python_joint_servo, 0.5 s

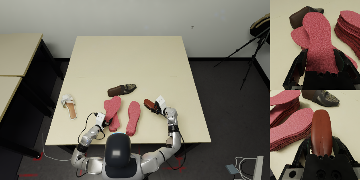R joints -54 -63 11 18 35 44 58, 378 -203 155, 58 58 -58, 70 -71 -1, 43. L joints -25 51 0 -33 -60 54 8, 332 113 104, 80 -43 -41, -48 -88 -2, 57. Camera -108 -47 1121, 55 -3 -84, -3 -100 2
right.servo_j([-0.947, -1.104, 0.197, 0.312, 0.617, 0.770, 1.006])
right.gripper.move(0.043)
left.servo_j([-0.437, 0.882, -0.006, -0.579, -1.040, 0.951, 0.143])
left.gripper.move(0.057)

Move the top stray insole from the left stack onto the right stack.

right.servo_j([-0.944, -1.093, 0.182, 0.226, 0.647, 0.838, 0.961])
right.gripper.move(0.025)
left.servo_j([-0.725, 0.417, -0.215, -0.675, -1.379, 1.293, 0.978])
left.gripper.move(0.044)
